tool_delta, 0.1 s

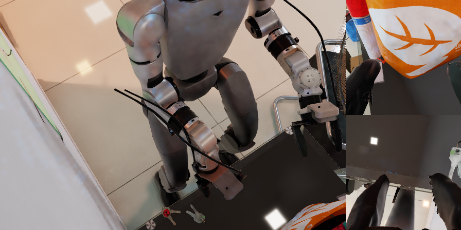R 108 938 224, 22 94 -24, -74 0 -67, 42. L 350 820 278, 18 28 -94, -98 7 -17, 69. Camera 1003, 0 91 41, 100 0 0

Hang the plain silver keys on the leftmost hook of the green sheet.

R506511502499504500499
